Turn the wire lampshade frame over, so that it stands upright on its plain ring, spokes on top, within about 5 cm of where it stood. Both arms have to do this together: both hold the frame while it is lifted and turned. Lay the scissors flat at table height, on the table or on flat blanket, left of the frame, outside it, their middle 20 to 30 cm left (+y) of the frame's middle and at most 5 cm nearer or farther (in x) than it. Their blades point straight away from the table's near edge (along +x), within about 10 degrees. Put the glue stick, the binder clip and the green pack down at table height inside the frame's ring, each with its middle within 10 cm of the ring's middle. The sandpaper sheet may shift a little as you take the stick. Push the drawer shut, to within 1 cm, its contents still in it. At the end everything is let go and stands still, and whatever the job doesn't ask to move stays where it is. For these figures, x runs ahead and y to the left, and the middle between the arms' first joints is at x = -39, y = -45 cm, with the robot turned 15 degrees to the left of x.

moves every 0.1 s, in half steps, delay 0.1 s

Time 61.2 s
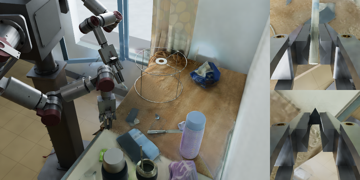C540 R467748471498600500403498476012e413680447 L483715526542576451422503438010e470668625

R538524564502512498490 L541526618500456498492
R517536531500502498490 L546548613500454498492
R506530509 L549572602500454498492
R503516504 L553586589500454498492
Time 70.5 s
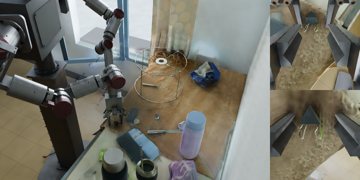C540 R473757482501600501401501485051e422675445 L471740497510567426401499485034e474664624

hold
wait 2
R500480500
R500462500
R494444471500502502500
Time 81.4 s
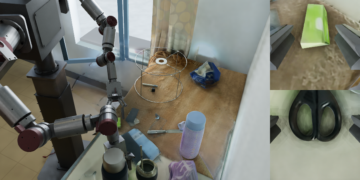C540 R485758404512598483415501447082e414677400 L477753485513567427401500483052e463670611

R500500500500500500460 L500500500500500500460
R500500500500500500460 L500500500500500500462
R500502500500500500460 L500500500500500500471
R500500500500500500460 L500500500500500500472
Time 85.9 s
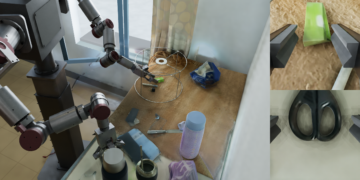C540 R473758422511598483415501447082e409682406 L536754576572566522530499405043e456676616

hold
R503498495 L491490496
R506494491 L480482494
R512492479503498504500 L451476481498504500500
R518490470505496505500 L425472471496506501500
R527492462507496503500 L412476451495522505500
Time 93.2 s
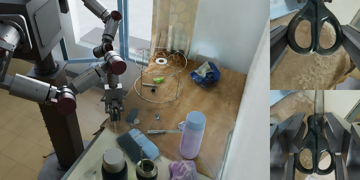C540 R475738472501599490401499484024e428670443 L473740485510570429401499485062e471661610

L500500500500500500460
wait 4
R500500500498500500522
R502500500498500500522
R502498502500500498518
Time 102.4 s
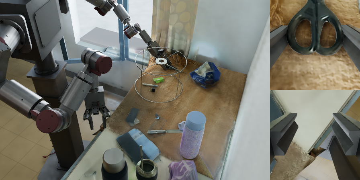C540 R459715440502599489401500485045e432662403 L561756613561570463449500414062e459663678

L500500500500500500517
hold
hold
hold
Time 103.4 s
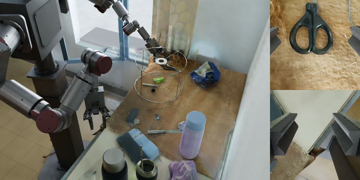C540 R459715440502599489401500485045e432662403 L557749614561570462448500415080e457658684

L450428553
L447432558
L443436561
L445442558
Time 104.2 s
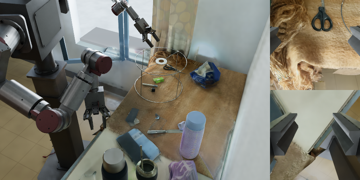C540 R459715440502599489401500485045e432662403 L539722633562570463449500414080e442633706

L493502506
hold
hold
hold
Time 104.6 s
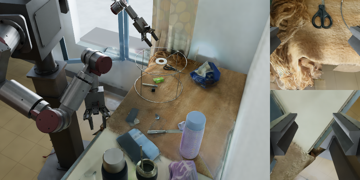C540 R459715440502599489401500485045e432662403 L537722634561570463449500414080e441631707

hold
hold
hold
hold
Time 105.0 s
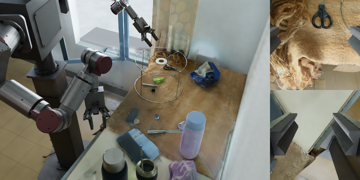C540 R459715440502599489401500485045e432662403 L537722634561570463449500414080e441631707

hold
hold
hold
hold
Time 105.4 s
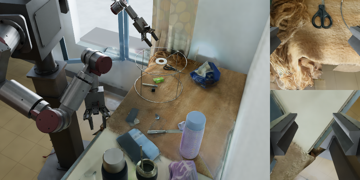C540 R459715440502599489401500485045e432662403 L537722634561570463449500414080e441631707

hold
hold
hold
hold
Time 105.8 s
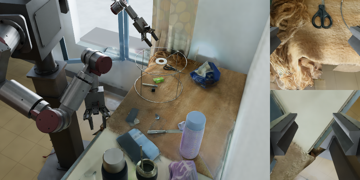C540 R459715440502599489401500485045e432662403 L537722634561570463449500414080e441631707

done
